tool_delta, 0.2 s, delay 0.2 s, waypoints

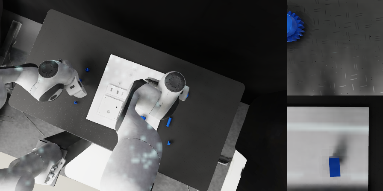R 101 816 65, 0 100 -1, 94 -1 -35, 38. L -354 882 121, 0 100 -2, 49 -1 -87, 38. Camera 910, 0 100 5, 100 0 0

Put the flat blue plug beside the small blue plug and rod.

R529505555500500492499 L503498492501501501499
